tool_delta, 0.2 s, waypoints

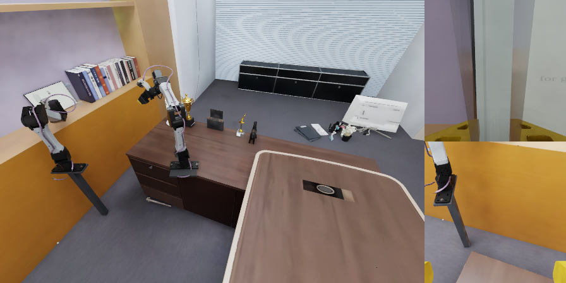R -469 499 1050, -90 44 1, 1 1 100, 77. L -1275 639 1163, -95 -2 32, 33 -2 95, 19. Camera 908, 0 64 77, 100 1 0

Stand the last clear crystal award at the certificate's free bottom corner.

R500500500499500501501 L495499499500498503543
